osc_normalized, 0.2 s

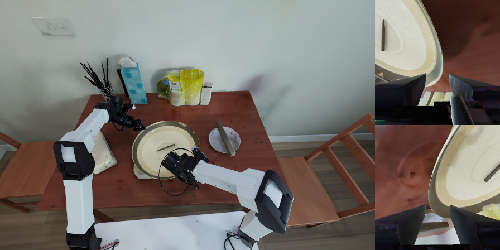R 276 -96 122, 59 -16 -79, 65 68 34, 37. L 502 150 123, 22 -56 -80, 61 72 -33, 36. Camera -71 -67 831, 63 -3 -77, -5 -100 0

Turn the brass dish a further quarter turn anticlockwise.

[0.001, 0.002, -0.002, 0.000, 0.000, 0.000, 0.15, 0.002, 0.001, -0.002, 0.000, 0.000, 0.000, 0.16]
